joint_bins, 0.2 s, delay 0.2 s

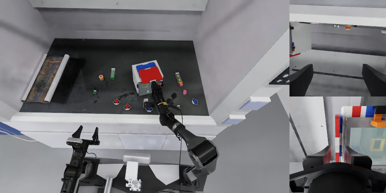R joints 35 95 -54 23 -37 -107, 440 -65 188, 94 34 0, 0 0 -100, 28. L joints -4 0 3 -1 8 -3, 187 282 90, 99 -8 -8, 7 100 -7, 86. Camera -86 -37 940, 51 2 -86, 6 -100 1

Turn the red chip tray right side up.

127 133 121 127 130 128 80 128 128 128 128 128 128 255
